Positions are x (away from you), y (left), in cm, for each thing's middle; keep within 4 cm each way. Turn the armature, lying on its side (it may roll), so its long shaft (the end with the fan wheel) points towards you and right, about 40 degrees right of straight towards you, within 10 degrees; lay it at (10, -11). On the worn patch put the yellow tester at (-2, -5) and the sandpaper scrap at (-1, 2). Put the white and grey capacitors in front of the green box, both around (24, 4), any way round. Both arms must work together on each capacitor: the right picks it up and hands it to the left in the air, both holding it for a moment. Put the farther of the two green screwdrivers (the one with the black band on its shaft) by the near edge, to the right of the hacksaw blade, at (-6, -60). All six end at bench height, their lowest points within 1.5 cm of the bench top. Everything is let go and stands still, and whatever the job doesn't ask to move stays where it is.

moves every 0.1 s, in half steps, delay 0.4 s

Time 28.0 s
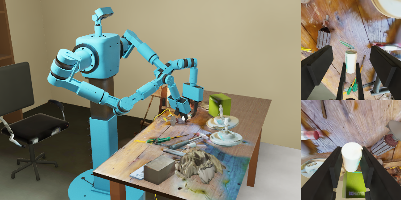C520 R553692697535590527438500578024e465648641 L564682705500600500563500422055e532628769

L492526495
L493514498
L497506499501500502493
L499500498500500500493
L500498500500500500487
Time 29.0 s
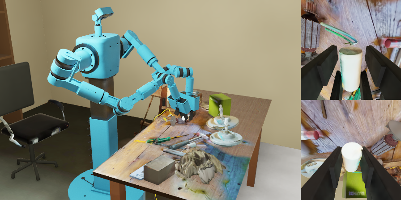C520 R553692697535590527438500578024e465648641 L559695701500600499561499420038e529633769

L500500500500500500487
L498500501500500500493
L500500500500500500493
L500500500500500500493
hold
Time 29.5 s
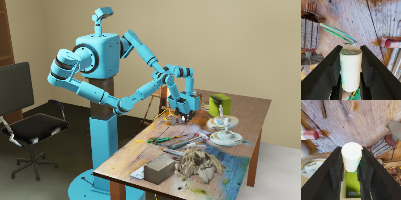C520 R553692697534590527438500578024e465648641 L559695701500600499561499420025e529633769

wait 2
R500500500500500500525
R500500500500500500525
R500498500500500500516
Re507490489
Re507490489
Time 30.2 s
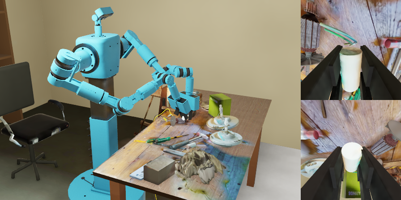C520 R553692697534590527438500578028e465648641 L559695701500600499561499421025e529633769

hold
hold
hold
R490500489 L510502511
R480500480500502500500 L519502523
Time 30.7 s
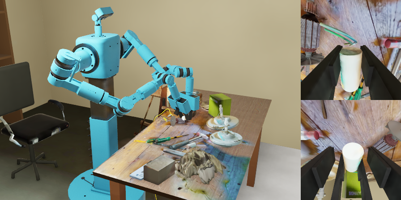C520 R553692697534590527438500578048e465647639 L559695701500600499561499421025e529634769

R478504451501512502517 L535504549501500497490
R478504427503522501517e481526435 L549508570503502497490
R498506405506534500506e479524429 L555512587503502497490
R516510390506544500500 L556512595502500495490
R521508388508548499500 L556512597505500496490
R522508390510546498500 L556512597505500496490e510518564
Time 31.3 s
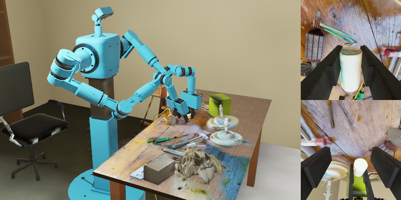C520 R550691689536590525443500582062e463651633 L565695709502600500560499420025e532635775

R522508390512546498500 L556514597502500495490e507520566
R523508387513548495500 L554518595503500497490
R520514403511540496500 L548528585503500497490
R516520420509534497500 L540540570503500497490
R509518450506522498500 L523546547
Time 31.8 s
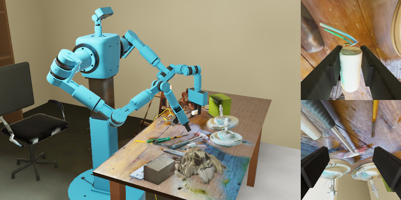C520 R554693660546588515482492598065e457657620 L580698734506600503559499419025e537639793

R503516478504508499500 L511548524
R502510493 L504536511
Re502494489 L499522504
Re503492486 L500512500e492512496
L500506500e492510496
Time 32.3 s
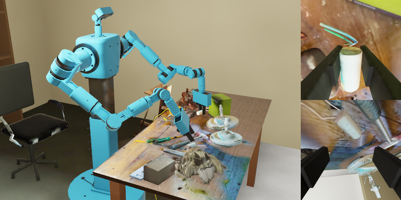C520 R558696639552585507512484598065e452660613 L590706751508600505559499419025e538641806

L499504498
hold
hold
hold
L500500500499500498519
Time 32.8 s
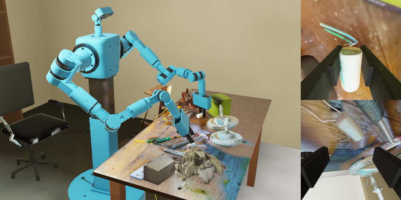C520 R558698639552585508513482598065e451661612 L591712752508600505559499419025e536644805

L498500501499500498519
L498500501500500500511
hold
hold
hold
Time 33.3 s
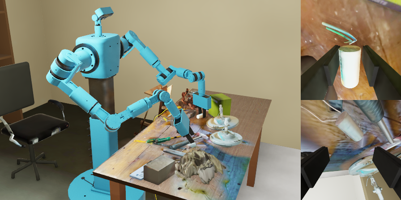C520 R558698639552585508513482598065e451661612 L590712752509599505558499419031e536645805

R497502499496490501472
R496506499495478504472
R493514498494456502484
R490520497492438501500
R487522494494436500500
R490518495494434496500
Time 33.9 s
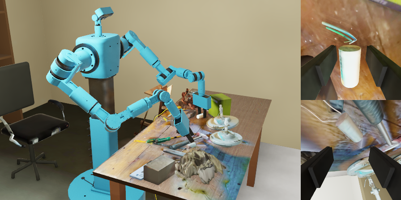C520 R558698639551585510507484598046e451660610 L590712752509599505558499419043e536645806

R494512496496454495500e505490492
R496508495499474496500e503498503
R498504501499488498500
hold
hold
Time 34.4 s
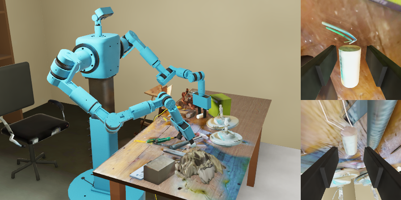C520 R555703639540586531452491587037e453655601 L590712752509599505558499419043e536645806

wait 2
R500502500
R500506500
R502510499
R500514500
R499518503
R501520502
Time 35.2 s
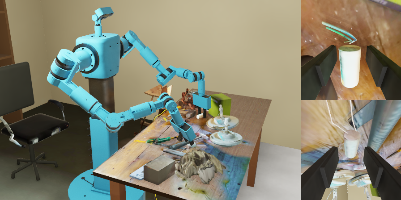C520 R555704639538586534444492583037e453655602 L590712752509599505558499419043e536645806

R499520503
R498518501
R498512501
R498508501
R500504500500498500493
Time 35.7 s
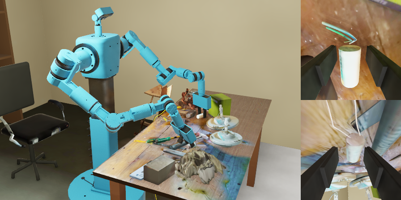C520 R556708639539586534445492583037e453655602 L590712752509599505558499419043e536645806

R500502500500498500493
R500500500500500500487
R500500500500500500487
R500500500500500500487
R500500500500500500493
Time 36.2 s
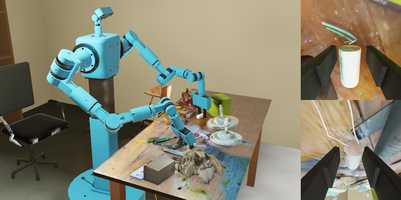C520 R555711639538586534444492583032e452656603 L590712752509599505558499419043e536645806

R500500500500500500493
R500500500500500500493
hold
hold
hold
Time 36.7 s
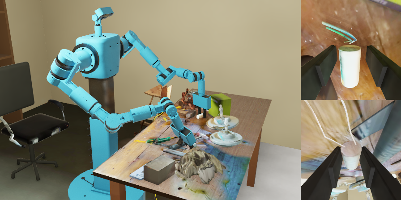C520 R555711639538586534444492583026e452656603 L590712752509599505558499419043e536645806

R501484502 L499484498
R501468502 L499468496
R501448521 L491446480500500500508
R502434542498498501490 L483428466499498503508
R501448574494496500490 L471432438497498503500
R498464601494496500490 L460442419495498504500
R497476614494494500490e525498574 L451452407495498504500
R497484616494494500490e525496580 L449458406497498503500e484488421
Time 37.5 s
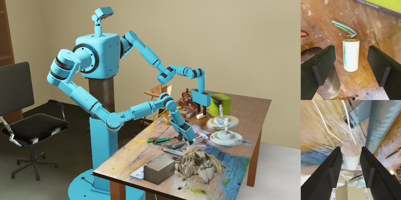C520 R555703642538586534444492583026e454655604 L588704751508600506559500419049e537642803

R496486623496494501490 L448460404495498504500e481484418
R496486618494494500490 L448460402495498504500
R496486612494496500490 L450462410498500505500
R496488606494496500490 L454464414498498505500
R496490578496496499490 L467472439
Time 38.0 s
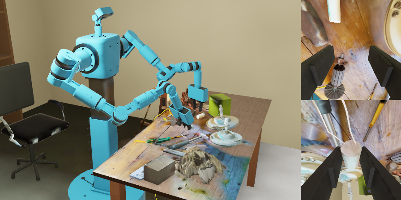C520 R554694670536588531441496581026e461651619 L576690728504600502561500421050e536637787

R497492550e516476520 L479482461498500501500
R499498522e511482502 L491492482e505484496
L499498496e509490507
L503500503
hold
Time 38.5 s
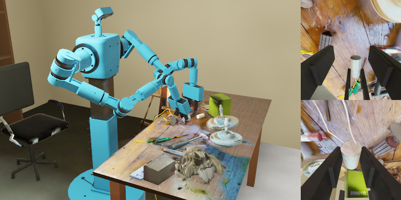C520 R553692696535590527438500579026e466647637 L565681707501600500563500422050e532630770

hold
L497506499
L494514496
L489532493
L484544491500498500500
L480546490e496518506
L480546490500498500500e496516506
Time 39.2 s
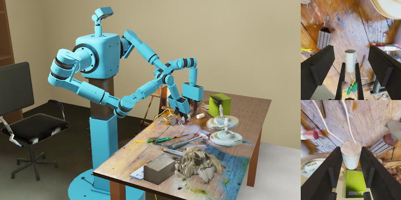C520 R553692697535590527438500579026e467645636 L565681706500600500563499422050e532628769

L487536494
L489526493
L492516495
L495508498
L499504498500500500493
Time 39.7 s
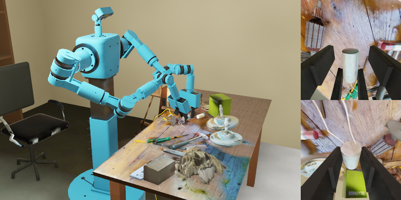C520 R553692697535590527438500579026e467645636 L561691703501600499564499423050e530633770

L500502500501500502493
L500500500500500500487
L500500500500500500487
L498500501498500501487
L500500500500500500487
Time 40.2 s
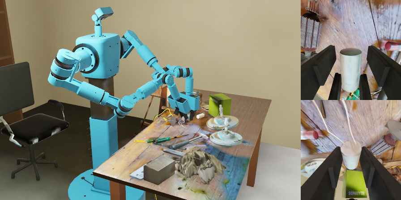C520 R553692697535590527438500579026e467645636 L559695702501600499564499423046e529634769

L500500500500500500487
L500500500500500500487
L500500500500500500493
L500500500500500500493
L500500500500500500493
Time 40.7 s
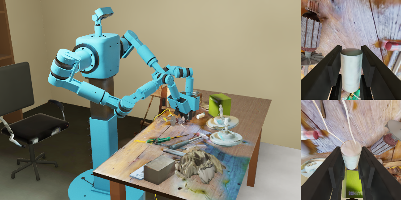C520 R553692697535590527438500579026e467645636 L559695702500600499564499423026e529635769

hold
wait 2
R500498500498500501524
R500498500498500501524
R500500500500498500515
Re503494490
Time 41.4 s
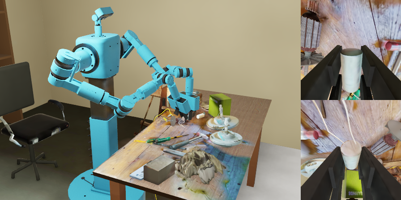C520 R553692697535590527438500578026e467645636 L559695702500600499564499423026e529635769

Re504494492
hold
hold
hold
R490498491 L513502512
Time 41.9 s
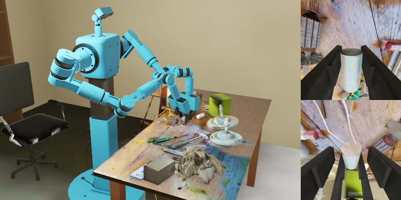C520 R553692697534590527438500578048e467644636 L559695702500600499564499423026e529635770

R478500480 L523502523
R457502456499502509489 L547504549503502497490
R438504435498504518489 L565508568503504497490
R437504421497506527500 L576508581503504497490
R435508413495508534500 L580510586504504494490
R436506411494508536500 L580512586504502494490
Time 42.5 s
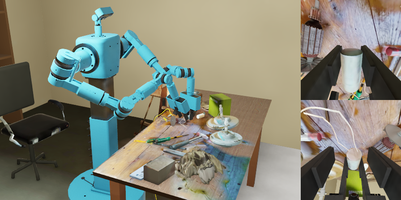C520 R549691694533591526438500578045e466645632 L563696706501600500564500423026e531635773

R437506408495508538500 L580512586504502494490
R446510422494508532500 L574524580504504494490
R455514435494506525500 L564536572505504496490
R471516462497504516500 L542544551e497514514
R485516482498502507500 L524550530501500497490e490522502
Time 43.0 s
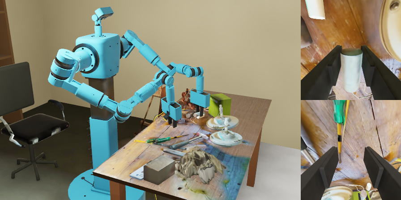C520 R530694671505598521445486582038e465646621 L583699728505600503560499420026e537634786

R494508494 L506542511
L499528504
L500516500
L500508500
hold
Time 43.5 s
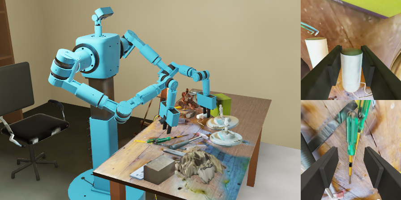C520 R522697659490598517451480585038e465645616 L596709741509600505559499419026e539635792

hold
hold
hold
L500500500500500500516
L500498500500500500516
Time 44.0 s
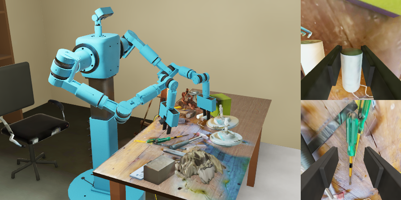C520 R522697659490598517452480585038e465645616 L596712741509599505559499419026e538636792

L500500500500500500510
hold
hold
hold
R498508501 L500484500
R496516501 L500470500
